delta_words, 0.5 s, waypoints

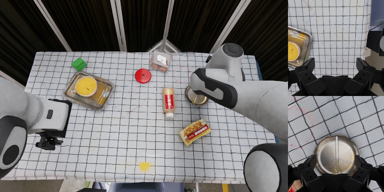R 319 778 372, 2 100 6, 90 0 -44, 79. L -263 545 104, 1 100 1, -5 2 -100, 85. Camera 853, 1 93 37, 100 -1 0

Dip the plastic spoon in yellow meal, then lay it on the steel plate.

R left 1 up 44 near 6 tipnear 1 ccw 1 open 5 L right 0
